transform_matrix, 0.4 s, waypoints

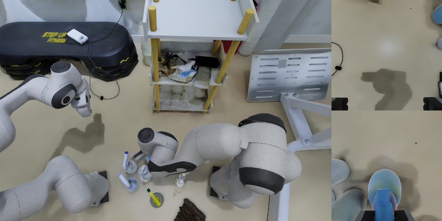R 158 41 176, 0 -1 -100, 58 -82 1, 18. L 381 350 342, 0 0 -100, -98 -21 0, 78. Camera -85 -22 1148, 45 -3 -89, -4 -100 1
right matrix: 0.817 0.577 0.003 0.158 0.577 -0.817 -0.006 0.041 -0.001 0.006 -1.000 0.176; gripper: 0.018
left matrix: 0.213 -0.977 -0.003 0.381 -0.977 -0.213 0.000 0.350 -0.001 0.003 -1.000 0.342; gripper: 0.078

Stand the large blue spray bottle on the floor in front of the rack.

right matrix: 0.816 0.578 0.006 0.159 0.578 -0.816 -0.004 0.040 0.003 0.007 -1.000 0.209; gripper: 0.000
left matrix: 0.213 -0.977 -0.003 0.381 -0.977 -0.213 0.000 0.350 0.000 0.003 -1.000 0.342
